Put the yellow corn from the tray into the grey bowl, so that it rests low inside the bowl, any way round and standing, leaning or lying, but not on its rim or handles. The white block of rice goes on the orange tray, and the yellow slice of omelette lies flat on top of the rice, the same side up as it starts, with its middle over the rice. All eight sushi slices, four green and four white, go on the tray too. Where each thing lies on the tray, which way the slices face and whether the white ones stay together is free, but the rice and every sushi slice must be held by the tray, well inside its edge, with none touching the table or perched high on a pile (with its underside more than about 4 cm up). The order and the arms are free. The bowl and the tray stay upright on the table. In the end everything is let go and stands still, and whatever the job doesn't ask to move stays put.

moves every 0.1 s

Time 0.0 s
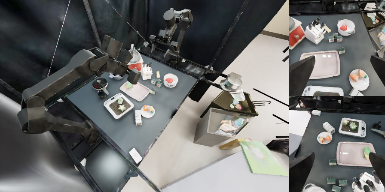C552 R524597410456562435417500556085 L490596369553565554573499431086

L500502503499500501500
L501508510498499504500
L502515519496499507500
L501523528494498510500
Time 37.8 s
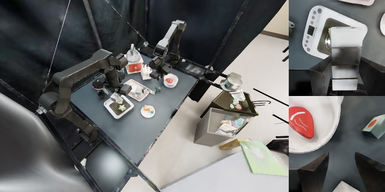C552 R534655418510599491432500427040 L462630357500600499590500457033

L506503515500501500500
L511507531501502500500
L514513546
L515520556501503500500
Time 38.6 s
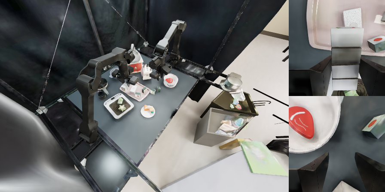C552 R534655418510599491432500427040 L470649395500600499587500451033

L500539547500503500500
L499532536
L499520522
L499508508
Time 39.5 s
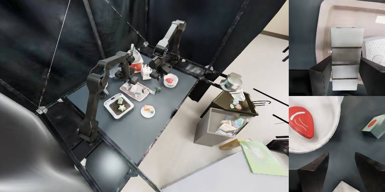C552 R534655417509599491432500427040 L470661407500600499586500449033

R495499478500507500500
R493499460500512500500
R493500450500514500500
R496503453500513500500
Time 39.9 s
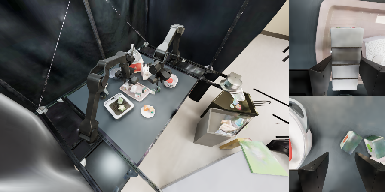C552 R532655402508599489421500438040 L470661407500600499586500449033

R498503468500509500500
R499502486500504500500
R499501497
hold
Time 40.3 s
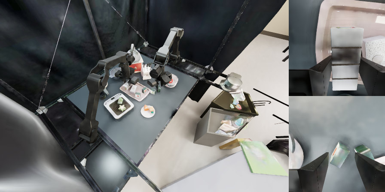C552 R532656396507599489418499443040 L470661407500600499586500449033

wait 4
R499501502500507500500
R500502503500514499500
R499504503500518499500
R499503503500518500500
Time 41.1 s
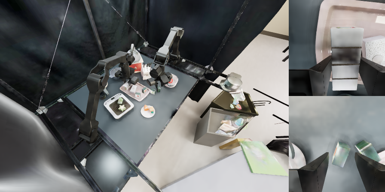C552 R531657397505599488409500459040 L470661407500600499586499449033

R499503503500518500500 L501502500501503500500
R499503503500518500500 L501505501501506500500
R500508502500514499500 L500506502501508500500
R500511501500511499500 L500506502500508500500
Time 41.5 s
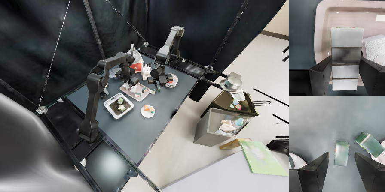C552 R531659398502599487402500480040 L470663408500600500582500442033

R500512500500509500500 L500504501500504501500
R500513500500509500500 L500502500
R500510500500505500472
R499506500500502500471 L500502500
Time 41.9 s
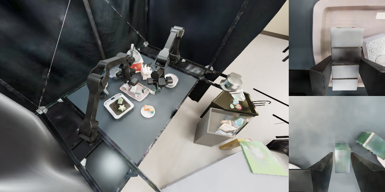C552 R531663398501599487401499489023 L470663408500600500580500440033

R500503500500500500485 L500502500500500500516
R500501501500500500495 L499502500500500500516
R500502502501500500495 L500502500499500500511
R501502501501500500495
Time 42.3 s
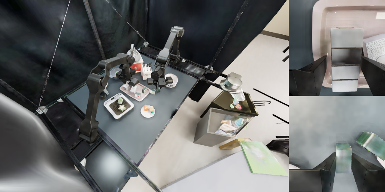C552 R531663398501599486401499489018 L470664408500600500580500440049

R501490501500500500505 L499488500
R501478501 L499476499
R500471501 L497470492503501498500
R499469499 L494471484506502495500
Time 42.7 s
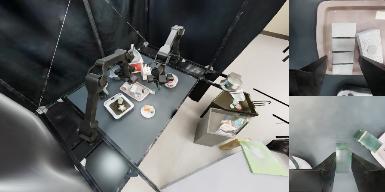C552 R531656398501599487401499489018 L469656406501600500580500440048

R496470500499503500500 L489473473510503492538
R493470501498506501500 L485473464513504489538
R487470501497512501500 L484473461515505488524
R484470501497516502500 L485472461514505488500
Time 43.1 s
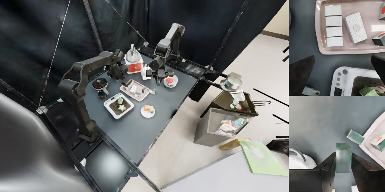C552 R528644398499599484400499500018 L464643392517597519576499436087

R482470502497518502500 L484471460514504488500
R482471502497517502500 L484471460514504489500
R489482501498510501500 L490483477509503493500
R496493500499504501500 L497495493503501498500
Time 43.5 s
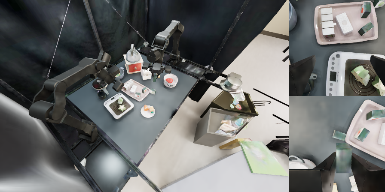C552 R522635399493598482402497519018 L459634380530589533573500432086

hold
hold
hold
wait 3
R483510499500502500500
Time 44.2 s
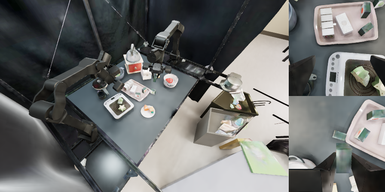C552 R521635398493598482402496519018 L459634380530589533573500432086

R445534499498506501500
R414555506498510502500
R425550511498509501500
R465524507499504500500
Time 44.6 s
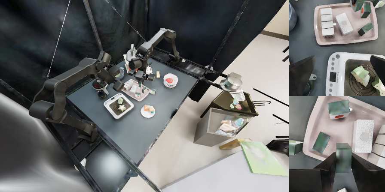C552 R495653402489598482405495530018 L459634380530590533573500432086

R493505500
R501499498
hold
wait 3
R499505500
